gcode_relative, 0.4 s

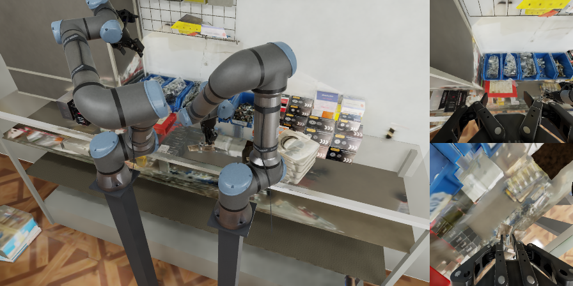R 362 -37 30, 0 0 -100, -66 -75 0, 23. L 383 333 421, 49 -2 -87, 0 -100 2, 87. Camera -696 -447 978, 72 26 -65, 34 -94 0

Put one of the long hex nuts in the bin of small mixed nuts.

T1 G91 G1 X0.0 Y0.1 Z-0.5 A-0.3 B-0.1 C-0.3 S0.0
